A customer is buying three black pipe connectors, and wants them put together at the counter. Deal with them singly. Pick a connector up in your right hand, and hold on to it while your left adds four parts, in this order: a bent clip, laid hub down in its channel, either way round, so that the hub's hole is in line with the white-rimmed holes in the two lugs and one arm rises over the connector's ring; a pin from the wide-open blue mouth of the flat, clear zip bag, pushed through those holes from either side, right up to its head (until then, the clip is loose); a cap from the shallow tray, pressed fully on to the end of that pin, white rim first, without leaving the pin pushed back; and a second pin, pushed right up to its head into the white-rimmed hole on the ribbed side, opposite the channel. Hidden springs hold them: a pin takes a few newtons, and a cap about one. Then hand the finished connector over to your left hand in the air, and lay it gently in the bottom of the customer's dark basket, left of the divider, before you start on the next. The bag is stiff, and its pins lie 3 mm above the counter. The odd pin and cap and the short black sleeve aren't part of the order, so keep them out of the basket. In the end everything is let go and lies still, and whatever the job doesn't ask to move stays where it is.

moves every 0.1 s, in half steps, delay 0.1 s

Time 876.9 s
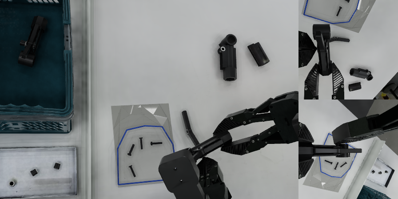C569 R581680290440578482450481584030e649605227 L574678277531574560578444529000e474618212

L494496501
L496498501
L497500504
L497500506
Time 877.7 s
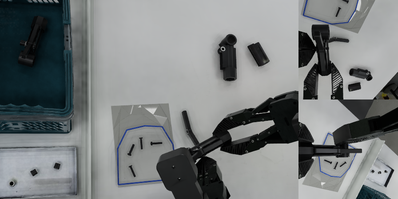C569 R580680290439577482450480584030e648605227 L573677278531574559578444529000e473617213

L492498513
L492498511
L492498511
L492498511
L492498511
L492498511
L492498511
L492498511
L492498511
L496500501
L501502494
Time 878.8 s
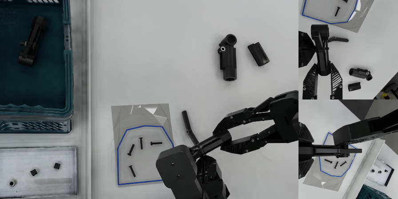C569 R581679290439577482450480584030e648605227 L573677278531574559578444529000e473617213

L511506477
L522512461
L498508459492490499521
L467506465486482496521
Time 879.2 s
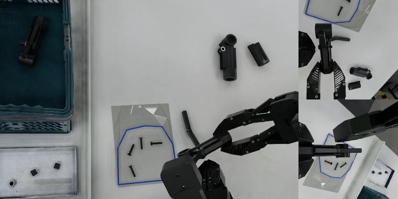C569 R581680290440578482449481584030e648605227 L574677275529574561577444531001e474619211

R493490505502498498490 L420492468481464491518
R491482509505494497490 L384486462473448490508
R472454524513480492490 L373482455468442487500e462510428
R456432538520468487490 L369480456468440487500e465508426
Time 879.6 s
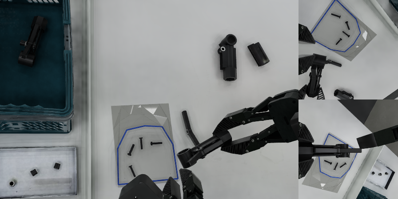C569 R580678290443580481446481582030e648605228 L556676269516581556561447560020e469620203

R440450523528460486490 L356490462466432485500
R443486500529456484490 L353498470464428484500
R453534465522460485490 L354524492462424484500
R455558451522464489490 L356546515462420484500
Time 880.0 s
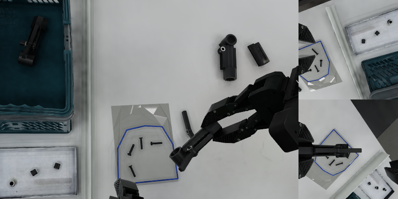C569 R571673292458589482424476560030e643602234 L526675262501593537517463592021e463620193

R472552455513476492490 L362560530463422488500
R480530469507486497490 L370558547469428491500
R489508490504496499490 L389558542471436490500
R493502495 L400552536475442490500
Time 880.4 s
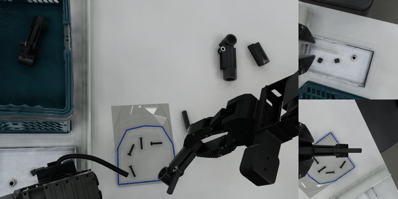C569 R567682286465593485415476546030e641605233 L500687267498599510463490592021e460617199

R496498499 L438544521484464496500
L468538513494482499500e506498515
L496530501496496497500e501498508
L496518501
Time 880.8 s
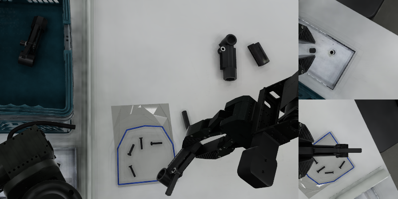C569 R566682285466593485414476546030e641605233 L489696270500600500443500582021e463617202

L502510500
L505506497
L505504497
L505504497
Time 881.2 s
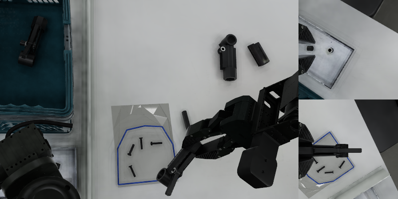C569 R566682285466593485414476546030e641605233 L488697271500600500443500582021e463617202

L505504497
L505504497
L505502497
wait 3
L502510500
L500518500
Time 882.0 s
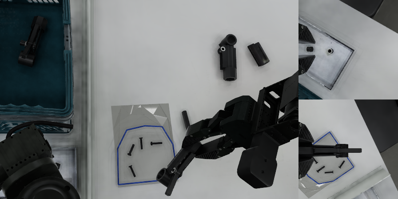C569 R566682285466593485414476546030e641605233 L489698271500600500443500582021e463618202

L498526498
L498532498
L500528498
L500522498
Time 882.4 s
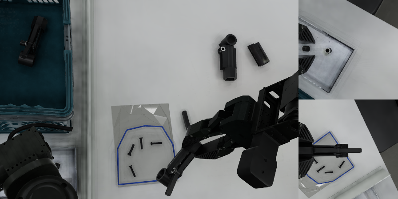C569 R566682285466593485414476546030e641605233 L489703271500600500443500582021e465619201

L498514500e497496504
L500510498e493496505
L495502503
hold
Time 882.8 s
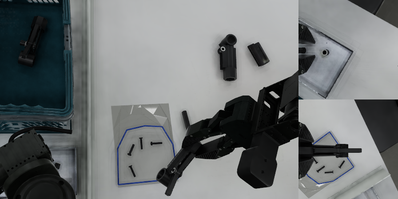C569 R566682285466593485414476546030e641605233 L489706270501600500443501582021e466619201

L498500502500500500479
L498500502500500500479
L498500502502500500486
L498498502502500502491
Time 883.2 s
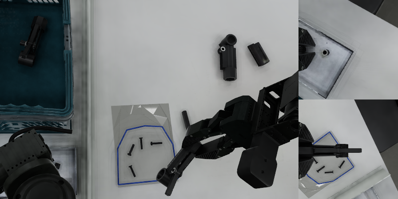C569 R566682285466593485414476546030e641605233 L489706270501600500443501582010e466619201

L498500500500500500491
L500500500500500500491
hold
hold
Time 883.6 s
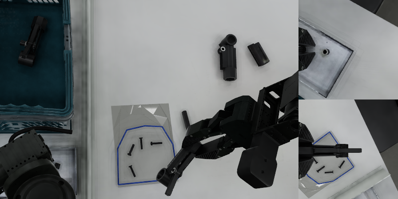C569 R566682285466593485414476546030e641605233 L489706271500600500443500582010e465619201

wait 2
L498494500
L498488500
L500470500
L502456502
L521454509510512501491
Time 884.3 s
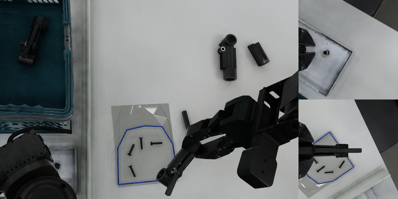C569 R566682285466593485414476546030e641605233 L489702270500600500443500582010e464618201

L539460512519524505491
L575466509533542507491
L598470509545554509491
L619474502549562509491
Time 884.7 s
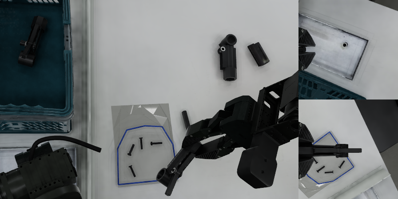C569 R566682285466593485414476546030e641605233 L498693275497598521462480590010e461617198

L619474502549562511491
L621474500549564511491
L617474501551564512491e494504461
L615476501551562514491e495502469
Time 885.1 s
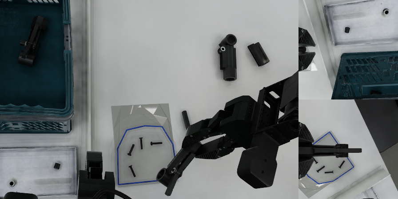C569 R566682285466593485414476546030e641605233 L522686279506582557506443582010e460619190

L613480501549560513491
L595484502541552512491
L576486503535544511491
L550492501521526507491
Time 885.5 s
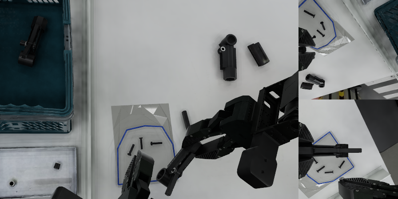C569 R566682285466593485414476546030e641605233 L543680280527560575538422549010e459619187

L531504493508510503491
L521504493e516510490
L515506494
L503506496
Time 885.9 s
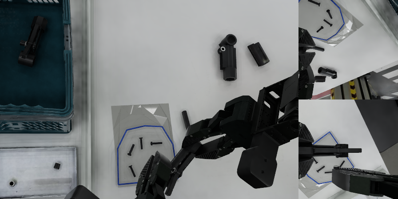C569 R566682285466593485414476546030e641605233 L550680279533555577544419540010e461620188

hold
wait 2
L503502496502500502491
L505504493
L510508489
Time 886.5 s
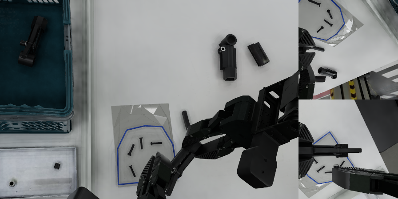C569 R566682285466593485414476546030e641605233 L550680279532555577544419539010e462620187

L507506491500500502491
L507504495
L505504495
L503502496
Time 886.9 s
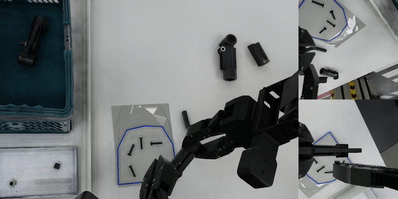C569 R566682285466593485414476546030e641605233 L552680278532555577545420539010e463621187

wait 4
L502502498
L504504499
L507504497
L507502497
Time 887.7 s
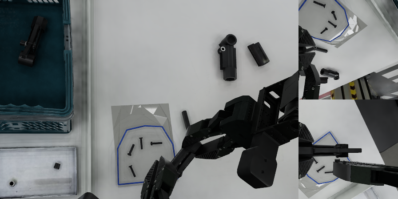C569 R566682285466593485414476546030e641605233 L552681277532555577545420539010e464621187

L505502497
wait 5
L502500498
L505502497
L507502497
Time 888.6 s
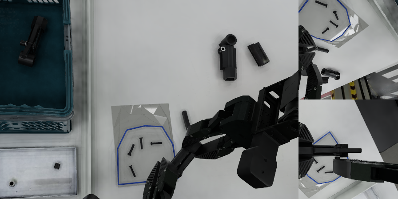C569 R566682285466593485414476546030e641605233 L553681277532555577545420539010e465622186

L507502497
L505502497
L505502497
L505502497
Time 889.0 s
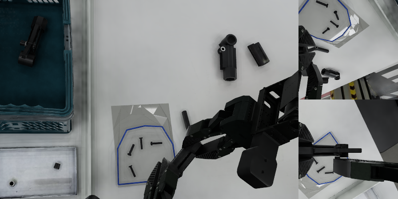C569 R566682285466593485414476546030e641605233 L554681277531555577545420539010e465622186

hold
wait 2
L500500498500500500514
L500500498500500500510
L494494497500500500508
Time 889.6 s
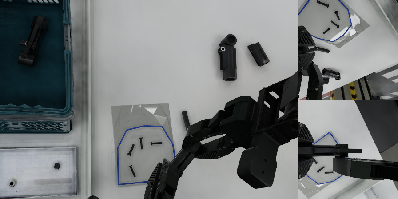C569 R566682285466593485414476546030e641605233 L554681276531555577545420539014e465622186

L484490498
L471482494
L463476492
L474480496503506509500
